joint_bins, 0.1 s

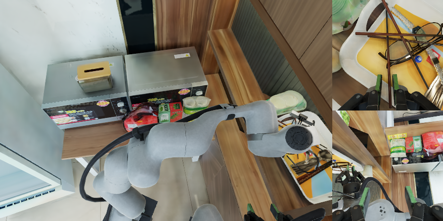R joints -47 -78 -19 -129 29 70 120, 103 -272 619, 70 25 -67, -37 93 -4, 60. L joints -12 16 -54 -84 35 115 -56, 436 -355 479, 45 -20 -87, -25 -96 9, 18. Camera -88 -41 1331, 48 20 -85, 39 -92 0

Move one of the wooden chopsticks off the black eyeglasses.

128 128 128 128 129 128 128 178 128 129 128 127 128 129 128 54
